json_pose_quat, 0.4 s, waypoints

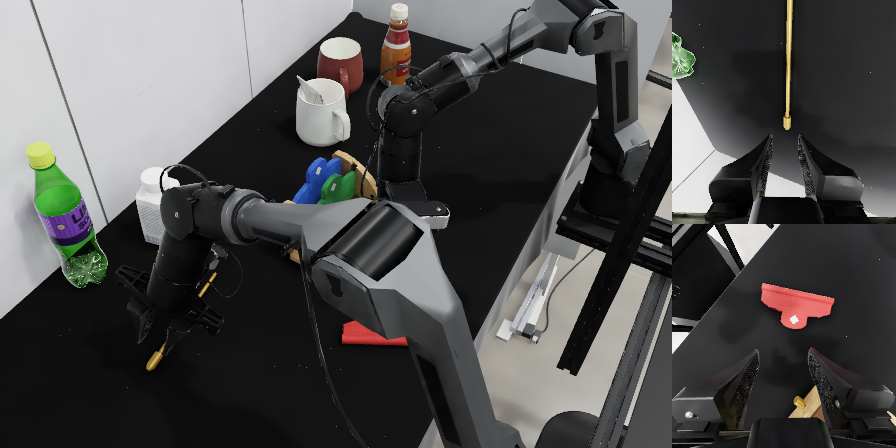R 227 39 60, -18 34 -92, 80 60 6, 60. L 440 305 57, 23 30 -93, -96 -11 -27, 30. Camera -2 635 787, 33 -61 -72, -88 -48 0
{"right": {"position": [0.227, 0.039, 0.060], "rotation": [0.159, -0.432, -0.880, -0.114], "gripper": 0.060}, "left": {"position": [0.440, 0.305, 0.057], "rotation": [0.193, -0.744, 0.640, 0.012], "gripper": 0.030}}

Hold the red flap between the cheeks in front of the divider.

{"right": {"position": [0.223, 0.061, 0.060], "rotation": [0.229, -0.492, -0.828, -0.143]}, "left": {"position": [0.440, 0.307, 0.056], "rotation": [0.193, -0.744, 0.640, 0.015]}}
